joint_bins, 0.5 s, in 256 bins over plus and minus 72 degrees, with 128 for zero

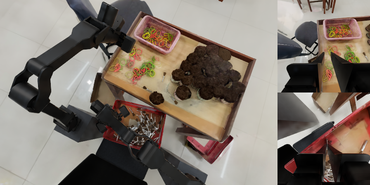R joints 77 155 111 -49 0 17, 102 148 14, -1 -3 -100, 87 -49 1, 2. L joints -6 98 78 -33 1 0, 450 259 307, 59 -8 -80, -12 -99 1, 17. Camera 106 10 921, 22 9 -97, 44 -90 1

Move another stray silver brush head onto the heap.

125 103 100 131 128 129 0 128 128 128 128 128 128 51
